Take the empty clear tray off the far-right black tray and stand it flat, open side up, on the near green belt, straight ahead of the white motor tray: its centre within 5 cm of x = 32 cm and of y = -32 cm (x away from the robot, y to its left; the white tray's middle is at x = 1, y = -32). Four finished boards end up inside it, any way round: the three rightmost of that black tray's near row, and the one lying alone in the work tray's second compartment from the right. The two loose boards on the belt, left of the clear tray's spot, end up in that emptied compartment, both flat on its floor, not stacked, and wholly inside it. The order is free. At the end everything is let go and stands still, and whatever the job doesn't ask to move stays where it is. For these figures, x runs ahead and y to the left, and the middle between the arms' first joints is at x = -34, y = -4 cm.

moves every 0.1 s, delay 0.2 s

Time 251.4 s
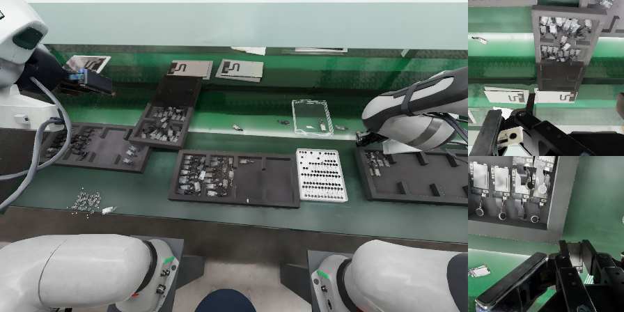C561 R620661349499599514400500490021e591517263 L419577336505586551400501508088e424539184

R475498530506507501490
R474499531506507501490
R474499533506507501490
R470499537507507500490
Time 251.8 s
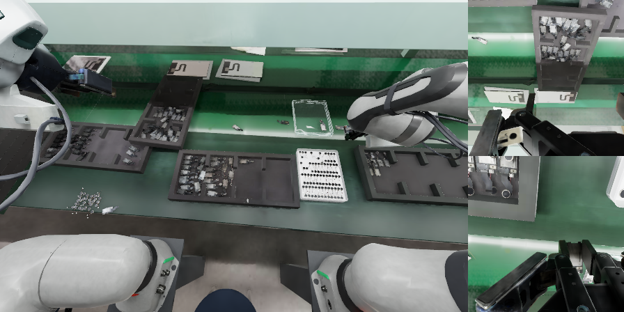C561 R611661358499598519400500494021e590518267 L419577336505586551400501508088e424539184

R476499530505506500490
R475500530505506500490
R477500532505506499490
R475499536506507499490
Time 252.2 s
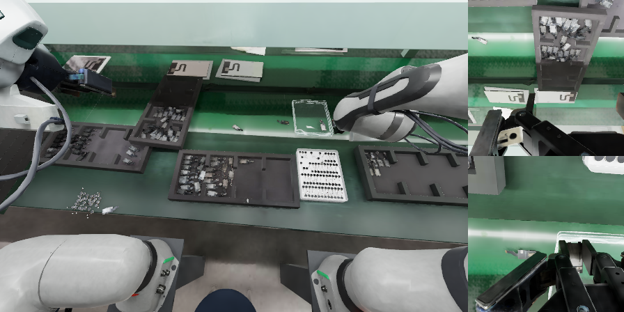C561 R602662366499597524400499499021e588520272 L419577336505586551400501508088e424539184

R481499529505506499490
R481504528505506499490
R484507526506505499490
R490506521505505499490
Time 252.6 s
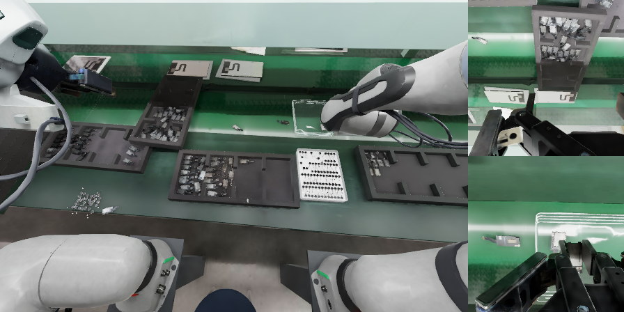C561 R595663374500596528400499502021e586522276 L419577336505586551400501508088e424539184

R494512516503504499490
R498514511501503499490
R501514509501503499490
R502512508501503499490
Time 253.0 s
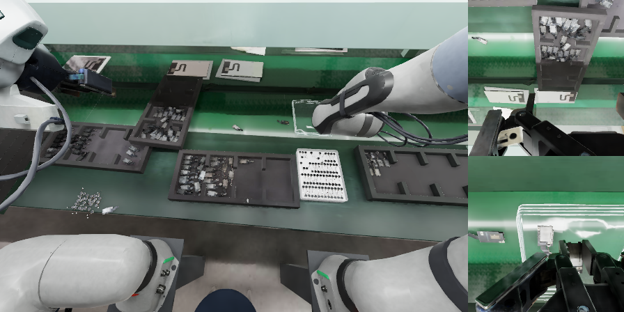C561 R590667379501595530400499504021e584526282 L419577336505586551400501508088e424539184

R501509507501503499490
R501506507502503499490
R500504507502503499490
R500501506502502499490
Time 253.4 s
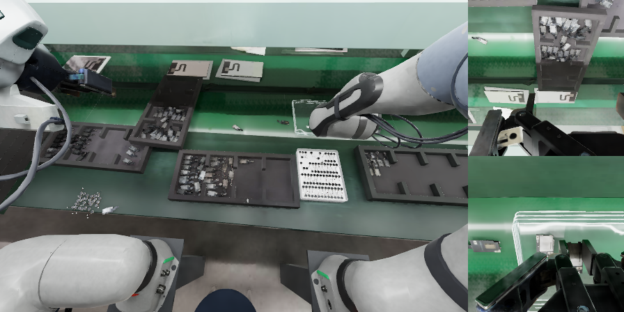C561 R590673380501596529400500505021e584529286 L419577336505586551400501508088e424539184

R501501505
R501502505
R502500505502502499490
R502499505502502499514
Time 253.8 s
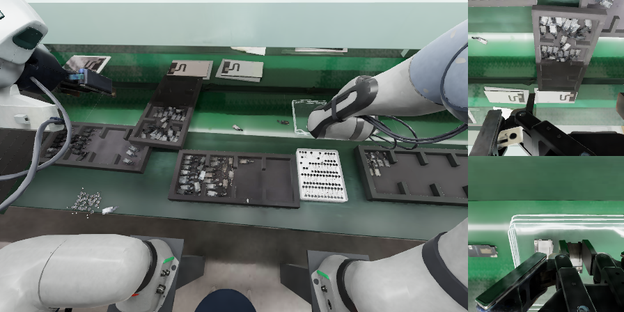C561 R590675380501596529400500505021e583531288 L419577336505586551400501508088e424539184

R502496505502502500509
R502495505502502500509
R502494505502502500500
R502494504
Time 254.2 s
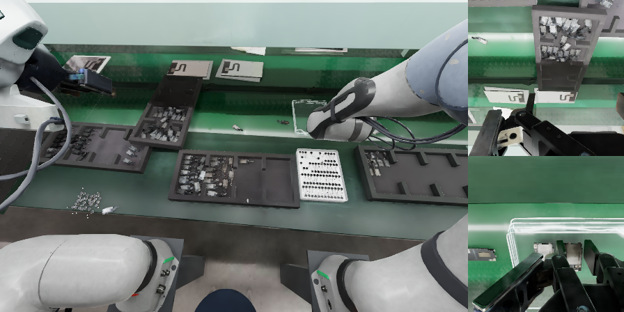C561 R590677380501596529400500505027e584532289 L419577336505586551400501508088e424539184

R502494504
R501494504
R501494504
R502494503
R501494503
R501494503
R501494503
R502494503
R502494503
R501495503
R501495503
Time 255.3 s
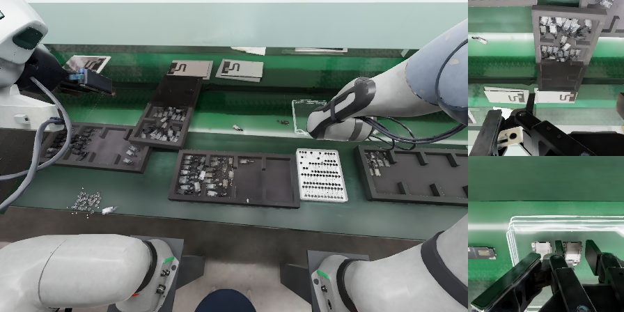C561 R590676380501595530400500505030e584532289 L419577336505586551400501508088e424539184

R501495503
R501495502
R501495502
R501496501
R501496501
R501496501
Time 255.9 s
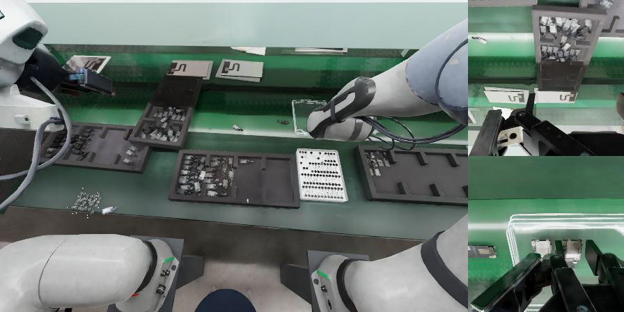C561 R590676381501595530400500506030e584532289 L419577336505586551400501508088e424539184

R501496501
R501496501
R501496500
R501497500
R501497499
R501497499
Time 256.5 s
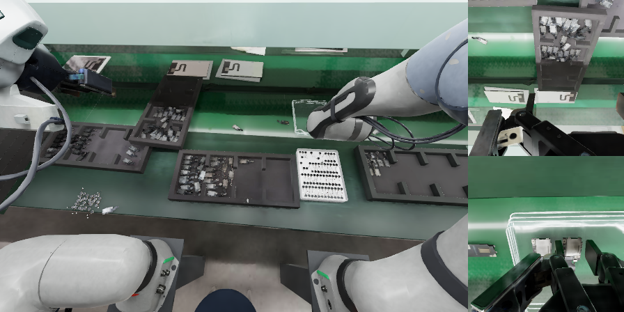C561 R590676381501595531400499507030e584532289 L419577336505586551400501508088e424539184

R501497499
R501497499
R501497499
R501498499
R500498499
R500498499
R499498499
R499498499
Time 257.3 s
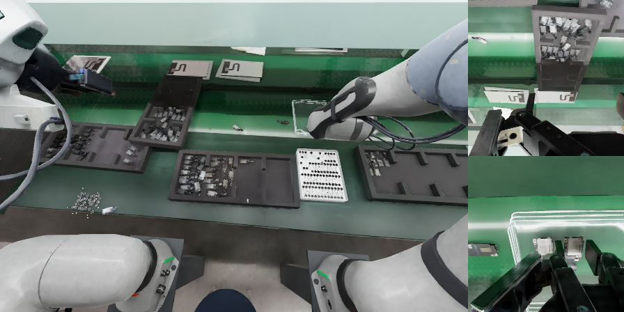C561 R591676381502595531400499507030e584531289 L419577336505586551400501508088e424539184

R499498499
R501478495
R502458492502500499500
R509456481499500500500
R514461467496499500500
R521474455493498501500
R526485450493497501500
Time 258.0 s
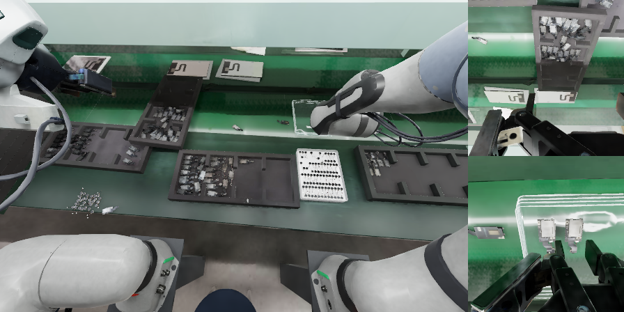C561 R592667382502594533400500508030e584528284 L419577336505586551400501508088e424539184

R528493448492496501500
R519497459494497501500
R517497461494497502500
R516496461494497503500
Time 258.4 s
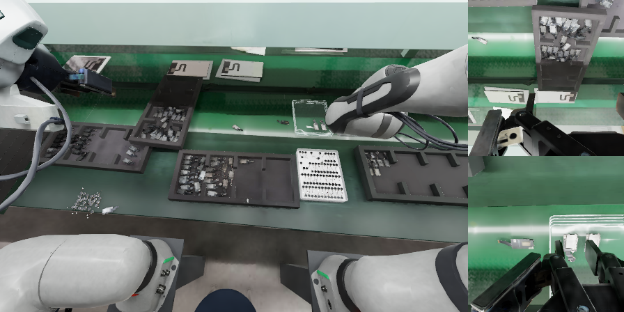C561 R601662371503596527400501507030e586522275 L419577336505586551400501508088e424539184

R519495457493497503500
R515494465495497503500
R515492464495497503500
R515492462495497503500
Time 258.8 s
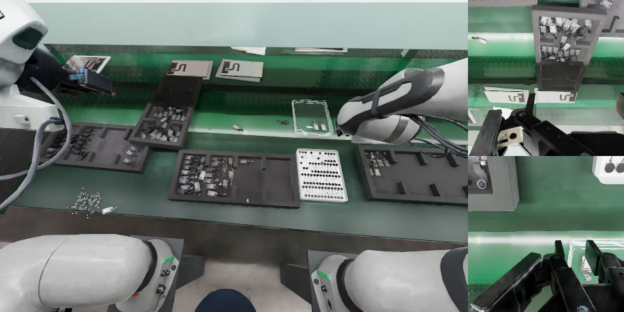C561 R608663362502598522400501506030e588520270 L419577336505586551400501508088e424539184

R518493458494497503500
R513493465495497503500
R515493464495497503500
R517493462495497503500
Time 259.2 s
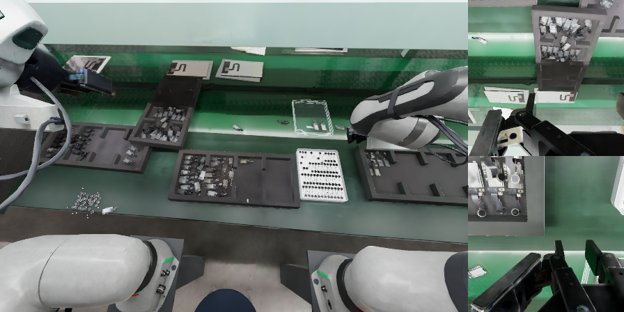C561 R616661352501599516400501504030e589517265 L419577336505586551400501508088e424539184

R521493458494497503500
R516493465496498503500
R517493464496497503500
R517493463495497503500
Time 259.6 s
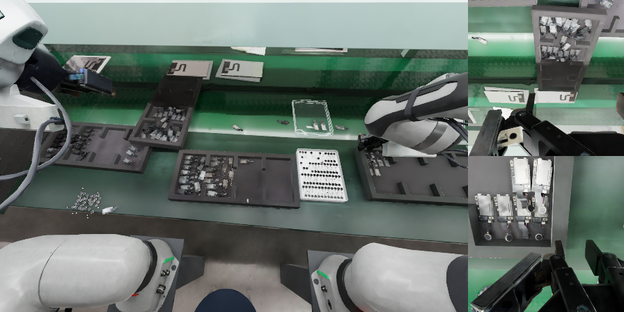C561 R623660342500600510400500503030e590516260 L419577336505586551400501508088e424539184

R521493459494496503500
R516493467496496503500
R517497468496496502500
R515502469495496502500
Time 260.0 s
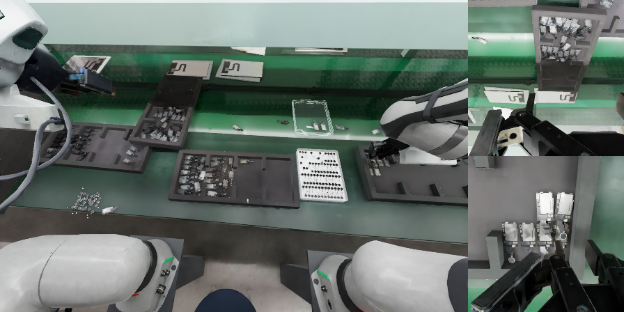C561 R630659333498600505400498503030e590514256 L419577336505586551400501508088e424539184

R510503474496496502500
R505510481497496501500
R502515487499496501500
R500519491499496501500
